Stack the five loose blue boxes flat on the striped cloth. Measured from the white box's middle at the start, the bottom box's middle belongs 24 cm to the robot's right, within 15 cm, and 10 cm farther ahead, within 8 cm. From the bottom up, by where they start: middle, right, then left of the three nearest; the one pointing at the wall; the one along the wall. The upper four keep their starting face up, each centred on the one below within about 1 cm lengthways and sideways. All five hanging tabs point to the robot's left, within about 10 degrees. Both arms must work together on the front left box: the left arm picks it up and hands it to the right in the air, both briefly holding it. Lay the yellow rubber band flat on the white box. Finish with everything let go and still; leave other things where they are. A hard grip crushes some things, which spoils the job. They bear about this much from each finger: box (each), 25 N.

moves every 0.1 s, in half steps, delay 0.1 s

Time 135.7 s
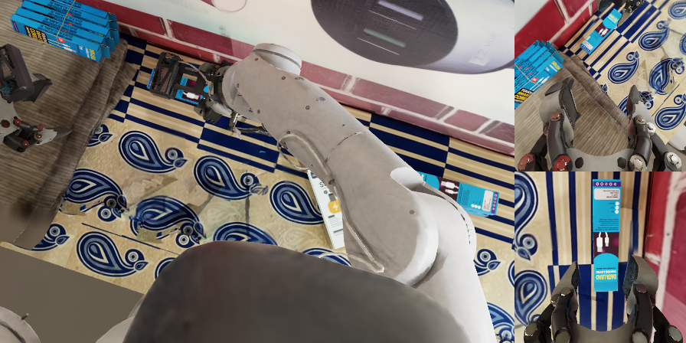C581 R475743321456587523532491594059e538645251 L431705305565569533544501410064e364641211

R510536506
R504534504
R501530501
R499522499
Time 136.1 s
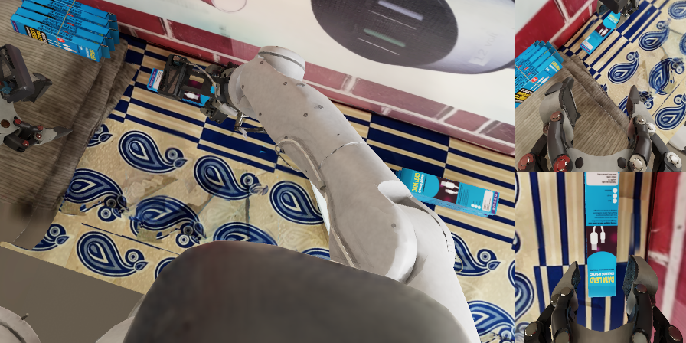C581 R477749322456587523532491594059e535652249 L431705305565569533544501410064e364641211

R499516499
R500508500500500500494
R500504500500500500494
R500502500500500500487
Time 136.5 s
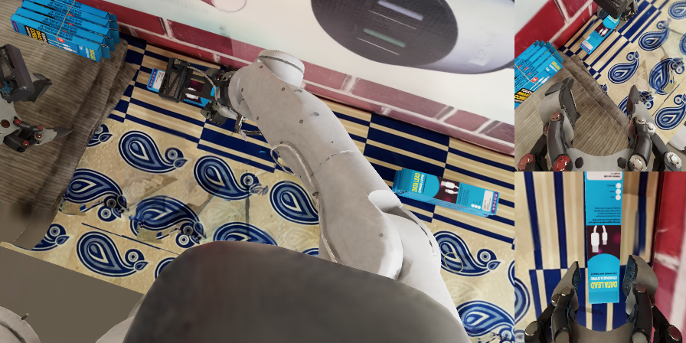C581 R477751322456587523532491594054e534655247 L431705305565569533544501410064e364641211

R500500500500500500487
R500500500500500500487
R500500500501500499487
R501500501501500499487
